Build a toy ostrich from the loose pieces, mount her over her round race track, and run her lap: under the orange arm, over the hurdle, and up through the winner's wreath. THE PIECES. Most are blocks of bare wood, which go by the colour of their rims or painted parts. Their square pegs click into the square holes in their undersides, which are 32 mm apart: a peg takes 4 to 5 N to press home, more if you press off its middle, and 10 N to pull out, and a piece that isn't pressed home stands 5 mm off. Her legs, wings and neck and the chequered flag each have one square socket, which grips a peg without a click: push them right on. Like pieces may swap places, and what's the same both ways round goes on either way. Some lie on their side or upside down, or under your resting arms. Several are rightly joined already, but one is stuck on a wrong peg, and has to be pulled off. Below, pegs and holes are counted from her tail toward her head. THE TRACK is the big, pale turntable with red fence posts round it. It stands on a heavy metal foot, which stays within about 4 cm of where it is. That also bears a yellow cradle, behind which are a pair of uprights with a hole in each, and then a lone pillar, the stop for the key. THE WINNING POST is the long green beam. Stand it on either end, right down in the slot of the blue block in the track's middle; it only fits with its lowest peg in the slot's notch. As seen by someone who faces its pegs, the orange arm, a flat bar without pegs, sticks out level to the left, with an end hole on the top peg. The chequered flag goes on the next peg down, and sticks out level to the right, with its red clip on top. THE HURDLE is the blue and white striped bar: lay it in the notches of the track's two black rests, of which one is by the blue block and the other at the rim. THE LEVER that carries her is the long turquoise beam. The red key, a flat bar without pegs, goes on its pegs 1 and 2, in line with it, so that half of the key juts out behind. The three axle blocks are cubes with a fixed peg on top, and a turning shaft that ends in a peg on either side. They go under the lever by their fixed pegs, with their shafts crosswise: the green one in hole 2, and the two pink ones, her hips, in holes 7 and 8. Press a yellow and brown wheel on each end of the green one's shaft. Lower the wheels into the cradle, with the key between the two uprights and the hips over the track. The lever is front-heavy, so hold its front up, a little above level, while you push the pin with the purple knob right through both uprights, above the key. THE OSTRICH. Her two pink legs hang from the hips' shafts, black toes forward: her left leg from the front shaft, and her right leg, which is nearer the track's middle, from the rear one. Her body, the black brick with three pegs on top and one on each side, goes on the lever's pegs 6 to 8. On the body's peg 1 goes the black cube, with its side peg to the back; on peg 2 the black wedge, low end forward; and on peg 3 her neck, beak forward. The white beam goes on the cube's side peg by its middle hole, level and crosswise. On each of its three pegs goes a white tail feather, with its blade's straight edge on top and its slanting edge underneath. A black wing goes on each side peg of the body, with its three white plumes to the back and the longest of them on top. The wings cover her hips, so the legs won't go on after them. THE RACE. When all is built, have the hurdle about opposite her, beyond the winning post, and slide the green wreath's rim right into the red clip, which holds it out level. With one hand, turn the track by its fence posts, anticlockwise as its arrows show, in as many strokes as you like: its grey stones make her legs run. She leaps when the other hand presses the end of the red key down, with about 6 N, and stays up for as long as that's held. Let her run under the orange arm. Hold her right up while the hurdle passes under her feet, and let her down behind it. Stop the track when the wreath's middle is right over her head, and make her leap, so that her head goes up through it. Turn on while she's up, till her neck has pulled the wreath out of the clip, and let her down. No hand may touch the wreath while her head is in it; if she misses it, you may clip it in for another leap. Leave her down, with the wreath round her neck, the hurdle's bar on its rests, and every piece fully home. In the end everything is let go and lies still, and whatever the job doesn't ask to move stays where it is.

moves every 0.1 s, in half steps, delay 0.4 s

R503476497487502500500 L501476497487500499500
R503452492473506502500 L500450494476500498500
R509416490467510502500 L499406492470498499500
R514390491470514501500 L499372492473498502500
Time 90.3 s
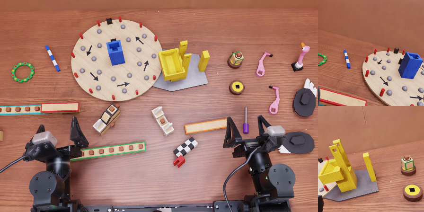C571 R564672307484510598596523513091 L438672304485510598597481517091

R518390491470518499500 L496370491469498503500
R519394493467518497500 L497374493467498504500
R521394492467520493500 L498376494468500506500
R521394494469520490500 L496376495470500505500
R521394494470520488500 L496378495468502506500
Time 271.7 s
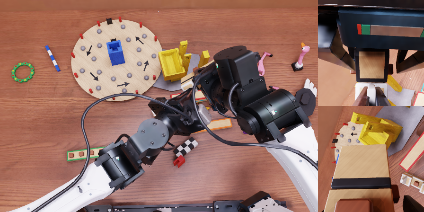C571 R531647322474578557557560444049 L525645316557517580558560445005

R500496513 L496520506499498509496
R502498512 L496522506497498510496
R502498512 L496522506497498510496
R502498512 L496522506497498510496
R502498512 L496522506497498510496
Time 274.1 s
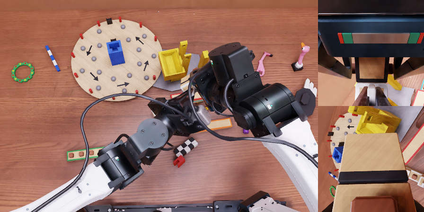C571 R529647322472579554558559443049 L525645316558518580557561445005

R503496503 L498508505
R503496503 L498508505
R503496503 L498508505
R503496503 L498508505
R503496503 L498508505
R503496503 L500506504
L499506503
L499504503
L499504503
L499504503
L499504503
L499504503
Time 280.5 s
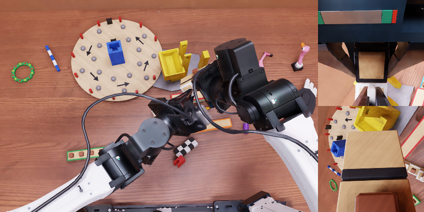C571 R529648322467581549558558443031 L525647316557520580556561445005

R551546545501526474490 L524374457525524463496
R558548546500528472490 L524364450528528460496
R563550547499530470490 L524358446529530457496
R562552545498532471490 L524362446525530459496
R561554543498532471490 L526364445523530459496
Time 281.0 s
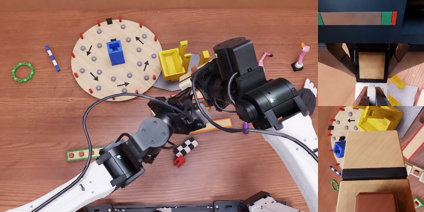C571 R528647323467579551558560444031 L524646317555517582558563448005

R563554543498532471490 L526364445523530459496
R563554543498532471490 L526364445523530459496
R563554543496532472490 L526364443523528459496
R562554541496532472490 L526364443521528460496
R563554543496532472490 L526364445521528460496
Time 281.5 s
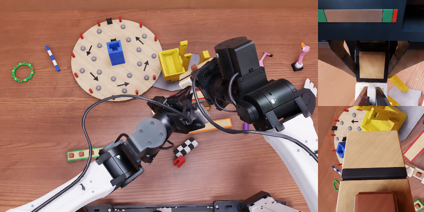C571 R528646324466578552558561446031 L524645318556514582558563449005

R563554543496532472490 L526364445521528460496
R562554541496532472490 L526364445521528460496
R563554543496532472490 L526364445521528460496
R563554543496532472490 L526364445521528460496
R562554541496532472490 L526364443521528460496
R563554543496532472490 L526364443521528460496
R500500500500500500490 L500500500500500500496
hold
R501508504 L503490497
R501506504 L502488495
R501506504 L502488495
R507510508499504496490 L505480492504504494496
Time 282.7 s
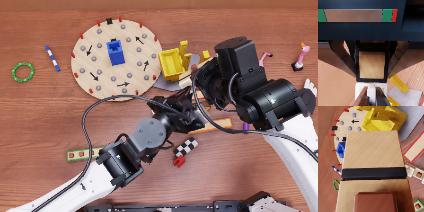C571 R528647324466578552558561446031 L524646318556514582558563449005

R511514511498506494490 L507474489503506492496
R513516512497508493490 L508470486505508492496
R516518515499508492490 L511464485507508489496
R520522518498510490490 L513460482507510489496
R523524521498512488490 L514454480508512488496
R526526522498512488490 L516452479508512486496
R525526521498512488490 L516452479508512486496
R525526521498512488490 L516452479508512486496
R525524521498512488490 L516452479508512486496
R525526521498512488490 L516452479508512486496
R525526521498512488490 L514454480508512488496
R525526521498512488490 L514454480508512488496
R525526521498512488490 L514456480508512488496
R525526521500512487490 L514456480507512489496
R525526521498512488490 L514456480507512489496
R525526521498512488490 L514456480508510488496
R525526521498512488490 L512456481508510488496
R525526521498512488490 L512456481507510489496
R525526521498512488490 L512458481507510489496
R523526521498512488490 L512456481507510489496
R525526521498512488490 L512456481507510489496
R500500500500500500490 L500500500500500500496
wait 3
R518514514499508492490 L510470486505508492496
R535526525500516483490 L518446474510514486496
R548536536500522477490 L525426465513520482496
R549538535500522477490 L525424463513520482496
R559546542500526472490 L528410455516524479496
R566552546499530468490 L530398450516526475496
R572554550500532466490 L533390445518528474496
R577552552501534463490 L532382443519530471496
R555546533498524471490 L516416464513520482496
R524508512503510484490 L510480492503508497496
R519490510507508489490 L507530508495500508496
R517492511507508491490 L506536511493498509496
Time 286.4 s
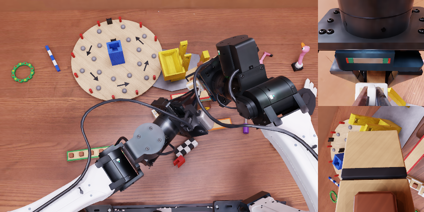C571 R537653330482582554558553438031 L529631310566498575560560448006

R517494511507508489490 L504532511493498509496
R517496511505508490490 L505528509495498508496
R515496511505506492490 L505526509495498508496
R512494508504506494490 L501526515495496508496
R509492507504504494490 L498528518495494508496
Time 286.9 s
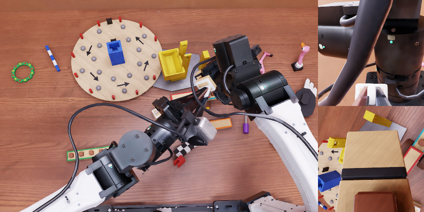C571 R540656331490583554559549436031 L530622306571490569560559446006

R507492508505504496490 L496528518494492507496
R507490508505504496490 L495528521492492507496
R507490508505504496490 L495532521493490509496
R507490508505504496490 L495532521493490509496
R507490508505504496490 L496532523493490509496
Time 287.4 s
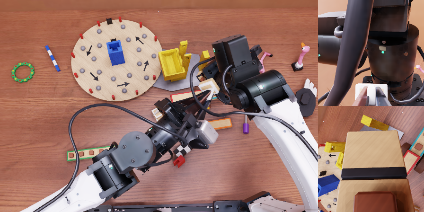C571 R540657331491584554559548435031 L531622305573489567559559445006

R507490508505504496490 L496534523493490509496
R505490507505502496490 L496534523493490509496
R502490506 L496534523493490509496
R500490504 L496534523491490510496
R500490504 L496534523491490510496
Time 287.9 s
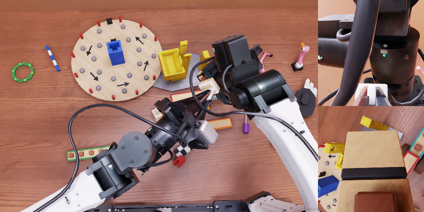C571 R541657332493584554559548435031 L531621305573488567559559445006

R497490503 L497532520493490509496
R497490503 L497530520493492509496
R497490503 L497530520493492509496
R497490503 L497530520493492509496
R497490503 L495530521493490509496
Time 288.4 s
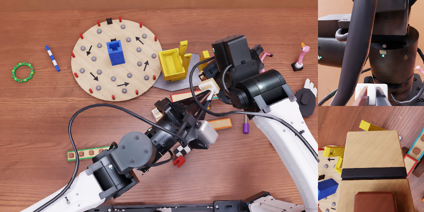C571 R541657332494583555559547434031 L531622305573489567559559445006

R497490503 L495530521493490509496
R497490503 L495528521495490508496
R497490503 L497528520495492508496
R497492503 L497530520493492509496
R499494503 L497530520493492509496
L495528521492490507496
L495528521495490508496
L495528521495490508496
L497528520493492509496
L481538505488492509496
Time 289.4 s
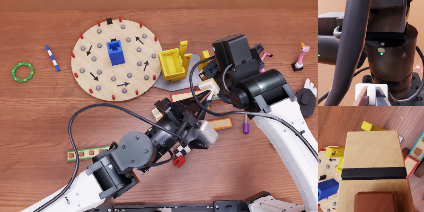C571 R541656332494583556559548435031 L531622305573489567559559445005

L464546490485494510496
L463520493471496502496
L475504503458500497496
R499502498500494496490 L501534519456498495496
R501504497500488489490 L514558525459498494496
R502506495499484485490 L518602530460498502496
R502508495499486485490 L518608530464498507496
R504512494497482482490 L513622529467496508496
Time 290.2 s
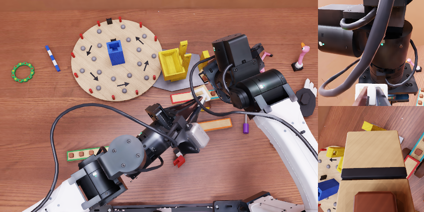C571 R541656332494583556559548435031 L527620301575497566558550436005

R503514492497478480490 L512638527467496508496
R502516489495474476490 L513656529466496511496
R502518489495478481490 L508644527469496514496
R501520487492478479490 L507640523470496511496
R501524485492476478490 L506638521471496509496
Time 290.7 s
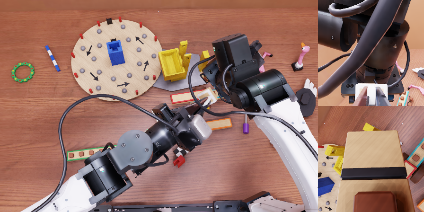C571 R542656333496582557570543443031 L532630303577503563558536427006

R501524485490472474490 L507654523467496510496
R501520487492478479490 L501642521470494516496
R501520487492476479490 L499640520469494514496
R501518487493474477490 L498636518472494511496
R501522485493472475490 L501654519468496512496
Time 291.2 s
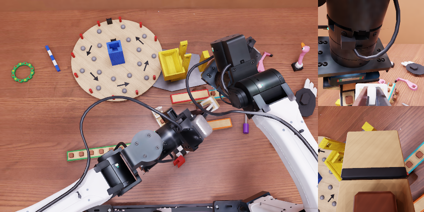C571 R543657332498584555582532453031 L536646304579509561557526422006

R501522485492478479490 L493638515471494515496
R503524484492478479490 L490632514471494513496
R504526483489476476490 L491630516472494511496
R506530481488472475490 L495652515468494512496
R504528483490478480490 L485638512471494515496
